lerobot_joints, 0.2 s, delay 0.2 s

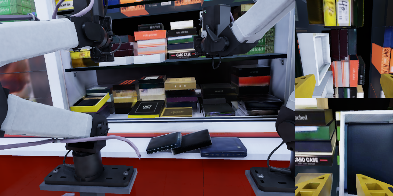R joints 35 75 41 35 36 -2, 382 -87 267, 100 -3 1, -3 -100 1, 28. L joints -11 26 35 -11 -23 -91, 252 248 303, 98 21 -3, 3 0 100, 75. Camera -409 8 257, 96 17 -21, 15 -99 -8
{"right_j1.pos": 34.5, "right_j2.pos": 74.7, "right_j3.pos": 40.9, "right_j4.pos": 35.2, "right_j5.pos": 36.3, "right_j6.pos": -1.7, "right_grip.pos": 29, "left_j1.pos": -10.7, "left_j2.pos": 26.1, "left_j3.pos": 35.1, "left_j4.pos": -10.8, "left_j5.pos": -23.0, "left_j6.pos": -90.6, "left_grip.pos": 80}

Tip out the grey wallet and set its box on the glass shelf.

{"right_j1.pos": 32.4, "right_j2.pos": 78.7, "right_j3.pos": 45.1, "right_j4.pos": 36.6, "right_j5.pos": 33.9, "right_j6.pos": -1.9, "right_grip.pos": 29, "left_j1.pos": -11.1, "left_j2.pos": 26.2, "left_j3.pos": 35.7, "left_j4.pos": -11.5, "left_j5.pos": -24.0, "left_j6.pos": -90.5, "left_grip.pos": 81}
